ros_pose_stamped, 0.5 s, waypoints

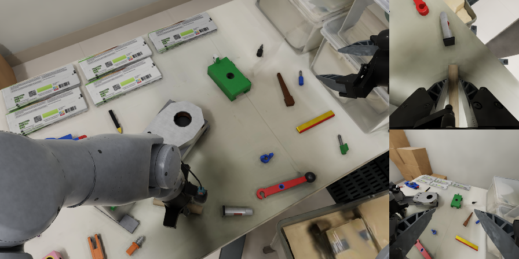R 353 -405 295, 77 30 -56, 37 -93 1, 82. L 302 -52 15, -16 -21 -96, -77 64 -1, 20. Camera 117 23 809, 41 -21 -89, -47 -89 0
right_pose: {position: {x: 0.3533, y: -0.4052, z: 0.2953}, orientation: {x: -0.868, y: -0.167, z: -0.461, w: 0.083}}
right_gripper: {position: 0.0820}
left_pose: {position: {x: 0.3020, y: -0.0520, z: 0.0151}, orientation: {x: 0.420, y: -0.898, z: 0.060, w: 0.119}}
left_gripper: {position: 0.0200}

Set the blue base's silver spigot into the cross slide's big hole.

left_pose: {position: {x: 0.3043, y: -0.0476, z: 0.0351}, orientation: {x: 0.423, y: -0.897, z: 0.060, w: 0.118}}
left_gripper: {position: 0.0321}
